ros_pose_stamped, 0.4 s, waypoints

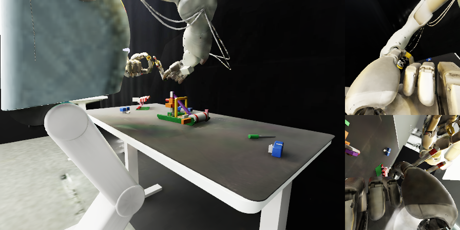R 450 87 207, -62 59 -52, -78 -48 40, 12, tips -33 -86 197, -30 -102 197, -18 -75 101, 2 -78 93, 20 -85 82. L 314 20 293, 10 -87 47, -12 -48 -87, 17, tips -43 87 193, -43 113 194, -21 77 100, 0 79 94, 18 86 83. Camera -139 -683 200, 63 75 -19, 77 -64 0
right_pose: {position: {x: 0.4501, y: 0.0871, z: 0.2071}, orientation: {x: -0.708, y: 0.508, z: 0.486, w: 0.065}}
right_gripper: {position: 0.0115}
right_thumb: {thumb_x: -0.0331, thumb_y: -0.0861, thumb_z: 0.1975}
right_index: {index_x: -0.0302, index_y: -0.1021, index_z: 0.1974}
right_middle: {middle_x: -0.0175, middle_y: -0.0754, middle_z: 0.1015}
right_ring: {ring_x: 0.0022, ring_y: -0.0776, ring_z: 0.0934}
right_little: {little_x: 0.0200, little_y: -0.0848, little_z: 0.0817}
left_pose: {position: {x: 0.3141, y: 0.0199, z: 0.2931}, orientation: {x: 0.077, y: -0.507, z: 0.858, w: 0.027}}
left_gripper: {position: 0.0168}
left_thumb: {thumb_x: -0.0431, thumb_y: 0.0872, thumb_z: 0.1928}
left_index: {index_x: -0.0434, index_y: 0.1129, index_z: 0.1943}
left_middle: {middle_x: -0.0206, middle_y: 0.0775, middle_z: 0.1000}
left_ring: {ring_x: -0.0004, ring_y: 0.0792, ring_z: 0.0939}
left_little: {little_x: 0.0179, little_y: 0.0860, little_z: 0.0827}

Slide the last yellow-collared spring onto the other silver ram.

right_pose: {position: {x: 0.4502, y: 0.0871, z: 0.2070}, orientation: {x: -0.708, y: 0.508, z: 0.486, w: 0.064}}
right_gripper: {position: 0.0000}
right_thumb: {thumb_x: -0.0332, thumb_y: -0.0857, thumb_z: 0.1977}
right_ring: {ring_x: 0.0023, ring_y: -0.0775, ring_z: 0.0935}
left_pose: {position: {x: 0.3241, y: 0.0115, z: 0.2985}, orientation: {x: 0.011, y: -0.425, z: 0.905, w: -0.012}}
left_gripper: {position: 0.0000}
